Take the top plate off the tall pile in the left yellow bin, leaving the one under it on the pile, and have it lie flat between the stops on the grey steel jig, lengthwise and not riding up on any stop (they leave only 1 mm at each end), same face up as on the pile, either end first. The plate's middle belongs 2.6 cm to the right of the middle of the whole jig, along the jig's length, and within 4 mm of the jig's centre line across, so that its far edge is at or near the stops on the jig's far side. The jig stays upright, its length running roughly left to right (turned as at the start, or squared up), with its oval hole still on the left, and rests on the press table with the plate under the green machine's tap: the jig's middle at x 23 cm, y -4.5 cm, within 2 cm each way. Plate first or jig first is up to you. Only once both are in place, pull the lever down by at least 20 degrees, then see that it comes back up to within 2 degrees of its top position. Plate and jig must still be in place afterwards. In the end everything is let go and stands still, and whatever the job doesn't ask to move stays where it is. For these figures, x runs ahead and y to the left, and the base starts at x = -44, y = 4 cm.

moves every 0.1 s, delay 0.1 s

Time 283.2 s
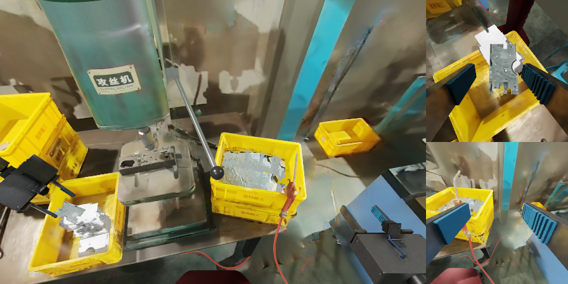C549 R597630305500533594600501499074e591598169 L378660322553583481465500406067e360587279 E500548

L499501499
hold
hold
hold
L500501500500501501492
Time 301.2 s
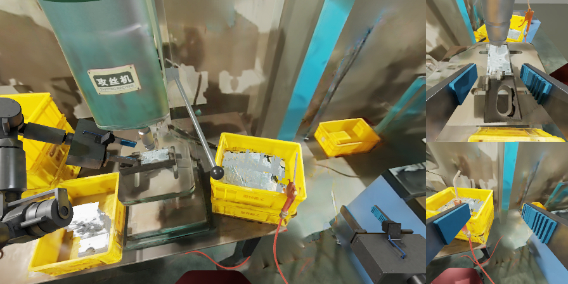C549 R597630305500533594600501499074e591598169 L437631355580557517520500402063e401604287 E500548

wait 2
R493498504501499501500e501504503
R475492514503495504500e505512510
R451483525506490506500e509523520
R430475531509486508500e513530530
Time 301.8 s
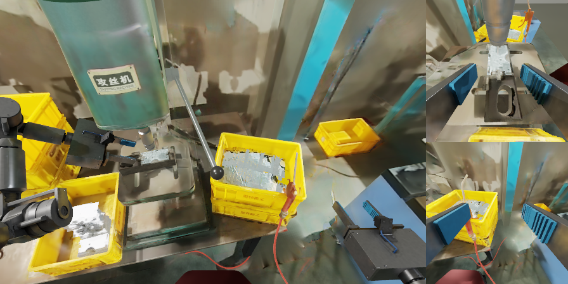C549 R589627309494530595600505505074e593602172 L436631356580557517520500402063e401604287 E500548

R415467529510482508500e515534539
R406462521510479506500e516534546
R403462510511477504500e517531551
R407466498510477502500e517526554
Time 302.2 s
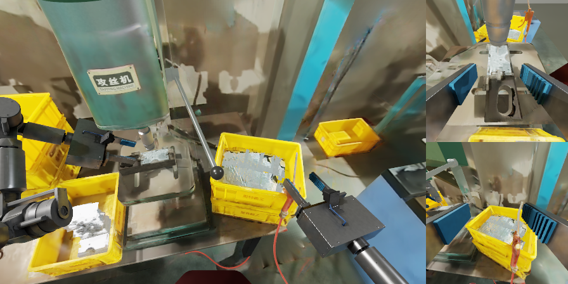C549 R551613320464514592593513534074e599615189 L436631356580557517520500402063e401604287 E500548

R415474488509478499500e516521554
R429482482508480496500e514514550
R444491481506484495500e511509543
R461497483504489496500e508505532
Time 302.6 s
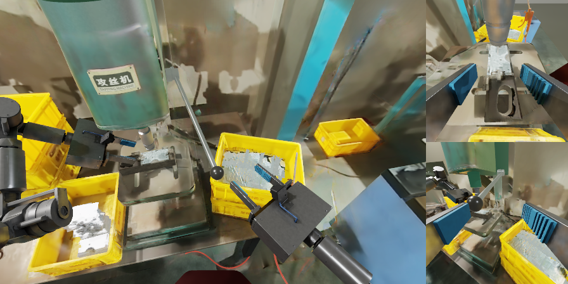C549 R517603314437505577578506563074e605623210 L436631356580557517520500402063e401604287 E500548

R479500490503493497500e505502519
R493500497501497498500e502501507
hold
hold
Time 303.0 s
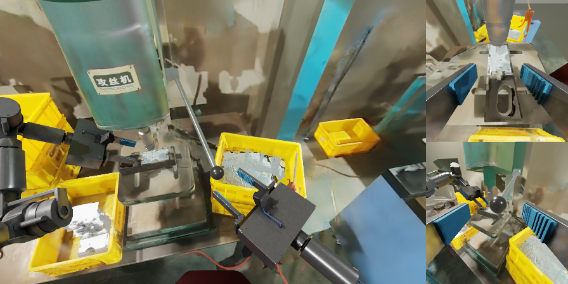C549 R509603311431506572572500569074e608625218 L436631356580557517520500402063e401604287 E500548

hold
hold
R496501504
R492501509
R491500511
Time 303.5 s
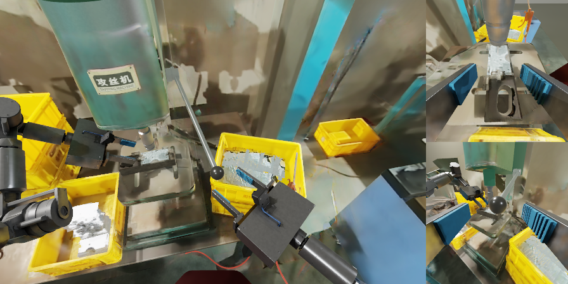C549 R508604312431506572572500570074e607625220 L436631356580557517520500402063e401604287 E500548

R492501511
R495501506
R494500506
R492500509
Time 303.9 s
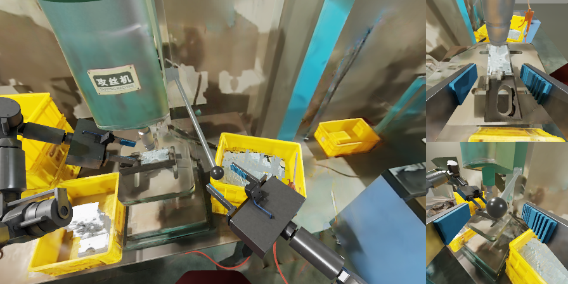C549 R505604316431506572572500570074e604626224 L436631356580557517520500402063e401604287 E500548

R492500511
R491501511
R494500506
R499499501500501500460
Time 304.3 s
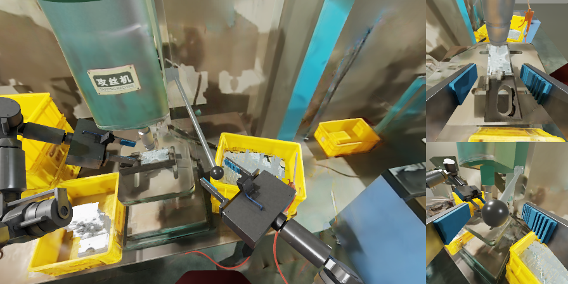C549 R501605320431506572572500570074e601627228 L436631356580557517520500402063e401604287 E500548

R500500500500501500460
R499506502499500499477
R499511504498500498490
R499513505498500498494
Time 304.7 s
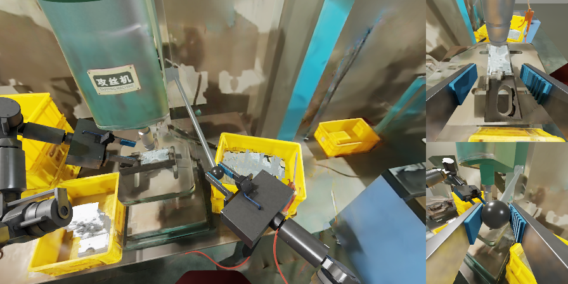C549 R501606321431507572572499569034e600627229 L436631356580557517520500402063e401604287 E500548

R499513505497500499494
R499513504497500499494
R500514504497500499504
R500514505496500498500
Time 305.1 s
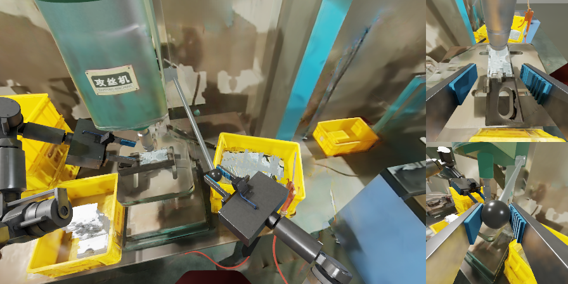C549 R500611322431511571572498570034e600627231 L436631356580557517520500402063e401604287 E500548

R499513505496500498500
R499508503
R499507503
R499511505497501499500
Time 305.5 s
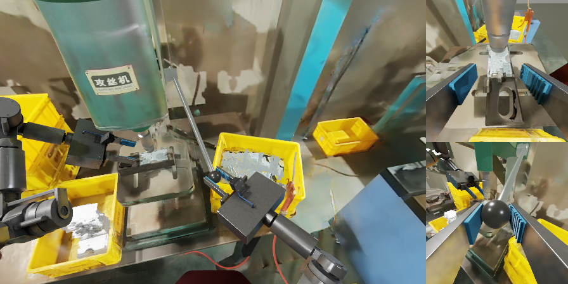C549 R499616324431515571571498570034e600627233 L436631356580557517520500402063e401604287 E500548

R499513506496501498500
R499513507497500498500
R499512507497500499500
R499512506497500499500
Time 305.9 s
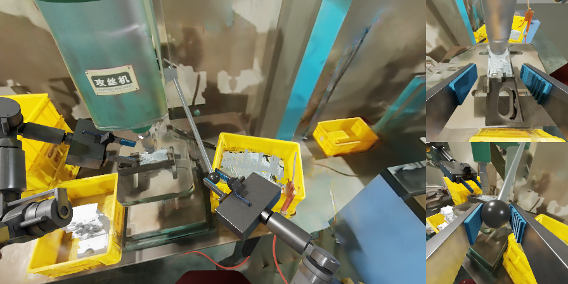C549 R499622326432520570572499570034e600627236 L436631356580557517520500402063e401604287 E500548

R499512506497500498500
R499512507497501498500
R500506504
R500505504498500500500
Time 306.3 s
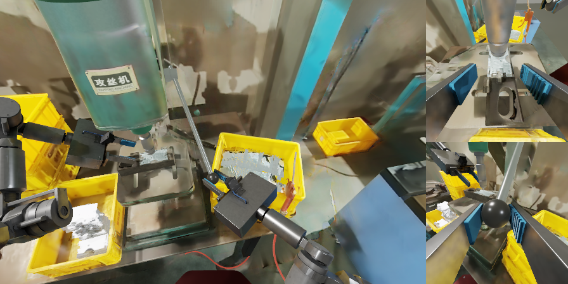C549 R498626329433524570572499570034e600627239 L436631356580557517520500402063e401604287 E500548

R499508506498500499500
R499508506498500499500
R499507505498500499500
R499506504
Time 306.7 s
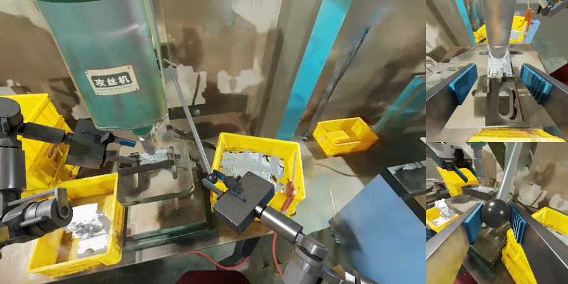C549 R498630331433527569571499570034e600626241 L436631356580557517520500402063e401604287 E500548

R499505504498501500500
R500505505
R500505504498500499500
R500504503
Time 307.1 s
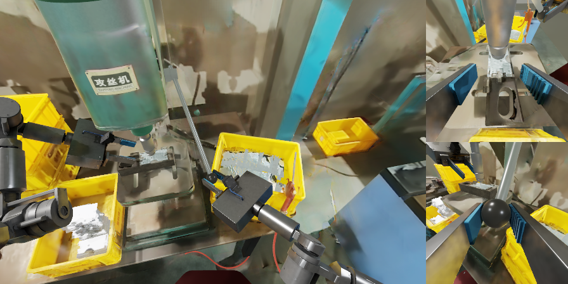C549 R497632332433530569572499570034e599626243 L436631356580557517520500402063e401604287 E500548

R499503503
R500503503499501500500
R500503503
R500504503499500499500
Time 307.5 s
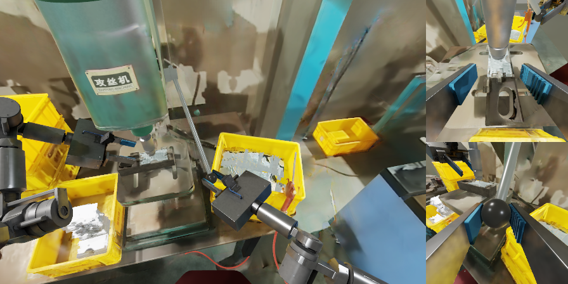C549 R497634333434531568572500570034e599626244 L436631356580557517520500402063e401604287 E500548

R500503503
R499503503499500500500
R500503503
R500503503498501500500
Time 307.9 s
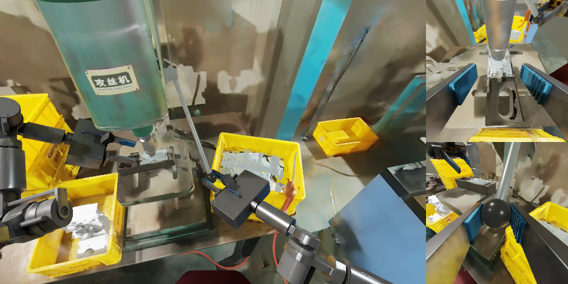C549 R497636335434532568571500570034e599626246 L436631356580557517520500402063e401604287 E500548

R499504503
R500503503499500499500
hold
hold
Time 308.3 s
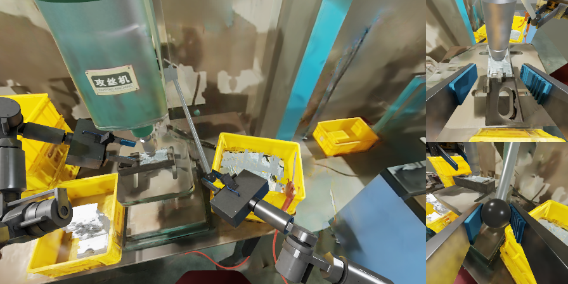C549 R497637336435534567572500570034e598625247 L436631356580557517520500402063e401604287 E500548

hold
hold
R501495497501500502500
R502490493502500503500
R502489492502500502500
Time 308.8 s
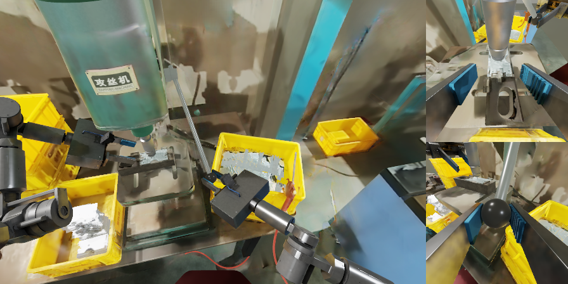C549 R497636335434533568572501570034e598626246 L436631356580557517520500402063e401604287 E500548

R502489492502500501500
R502489492503500501500
R502489493503500502500
R502489493503500502500
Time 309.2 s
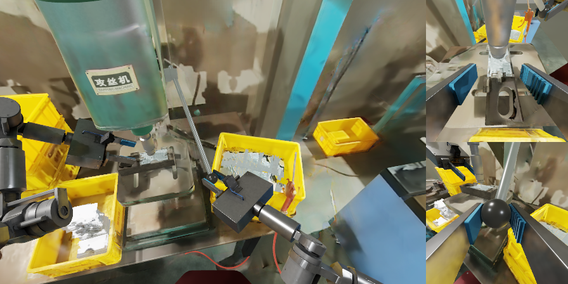C549 R498631331433528569572503569034e599626242 L436631356580557517520500402063e401604287 E500548

R501491494
R501492494503500500500
R502489494503500501500
R502488494503499501500
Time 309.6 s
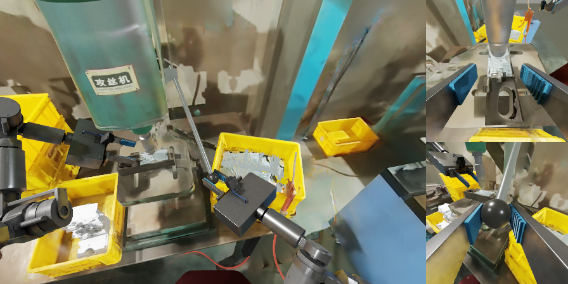C549 R498626329433524570572503569034e599627238 L436631356580557517520500402063e401604287 E500548

R502488494504499501500
R501488494504500501500
R501488493503500500500
R502488493503500501500
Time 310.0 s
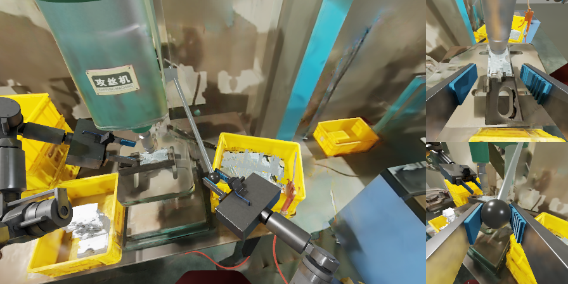C549 R499620326432519571572503569034e600627235 L436631356580557517520500402063e401604287 E500548

R501491495503500501500
R501490496503499500500
R501488496504499500500
R501488496504500501500
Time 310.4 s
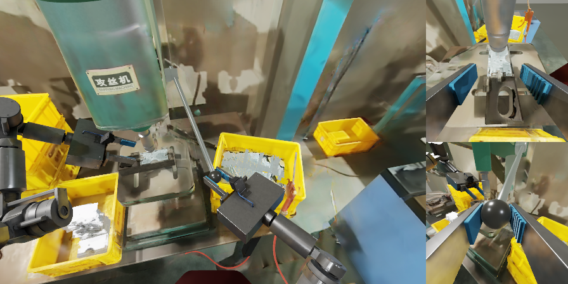C549 R499615324431515571572503569034e600627233 L436631356580557517520500402063e401604287 E500548

R501487495504500501500
R501487495503500501500
R501487495503500501500
R501487495504500501500
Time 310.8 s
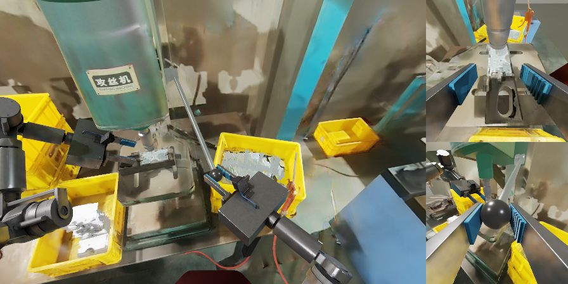C549 R500610322431509572572503569034e600627230 L436631356580557517520500402063e401604287 E500548

R501490497503500500500
R501496498502500499518
R500499499501500499518
R500500500500500500505
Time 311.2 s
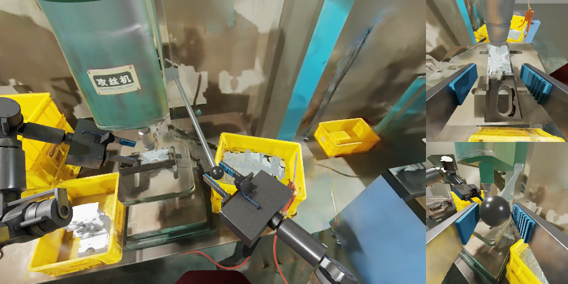C549 R500606321431507572572500569048e600627229 L436631356580557517520500402063e401604287 E500548

hold
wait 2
R502496497500500500508
R505492494500500500508
R507490493
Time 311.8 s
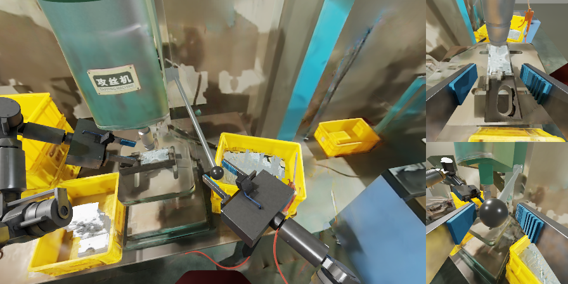C549 R501605320431506573573500569058e600627229 L436631356580557517520500402063e401604287 E500548

R507490493
R506491493
R506491493
R506491494
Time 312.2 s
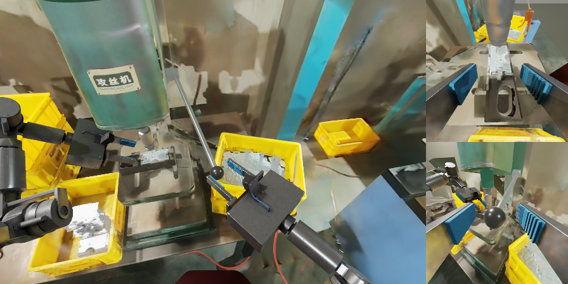C549 R504600317431506573573500569059e603627228 L436631356580557517520500402063e401604287 E500548

R506490494
R504494496e507498505
R501499498e505499505
R501500500
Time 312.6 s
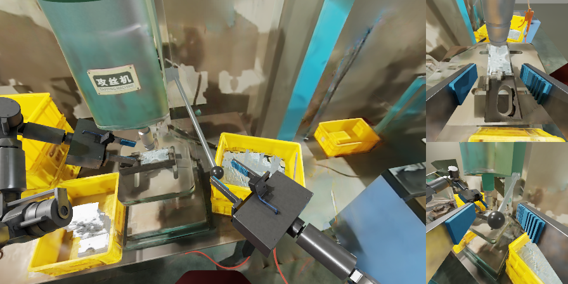C549 R506598315431507572572501569059e605626229 L436631356580557517520500402063e401604287 E500548

hold
hold
hold
hold
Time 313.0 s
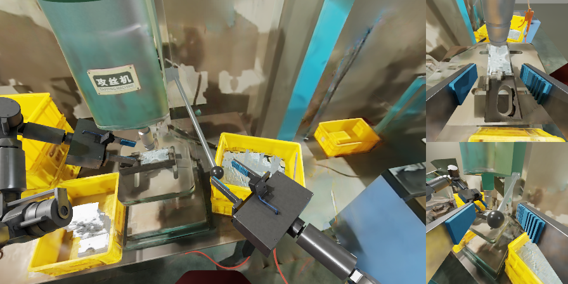C549 R506598315431507572572500569059e605626230 L436631356580557517520500402063e401604287 E500548

hold
hold
hold
hold
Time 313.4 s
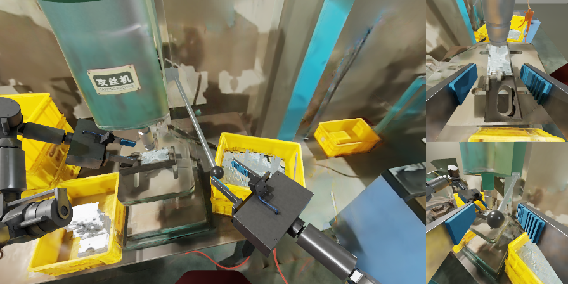C549 R506598315431507572572500569059e605626230 L436631356580557517520500402063e401604287 E500548

hold
hold
hold
hold
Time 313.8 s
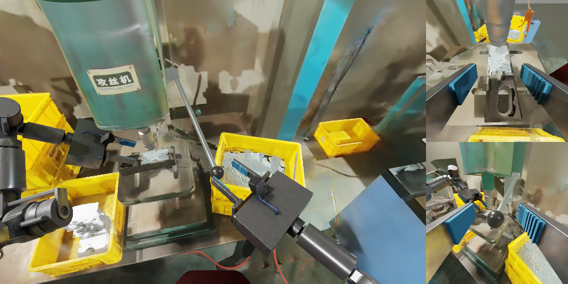C549 R506598315431507572572500569059e605626230 L436631356580557517520500402063e401604287 E500548

hold
hold
hold
hold
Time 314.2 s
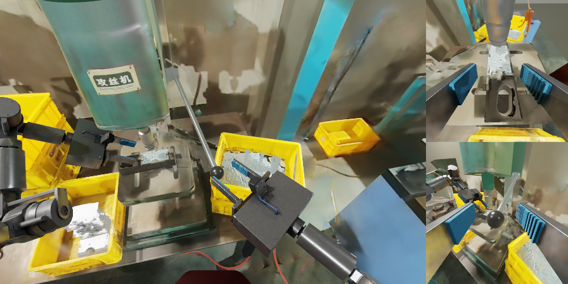C549 R506598315431507572572500569059e605626230 L436631356580557517520500402063e401604287 E500548

done
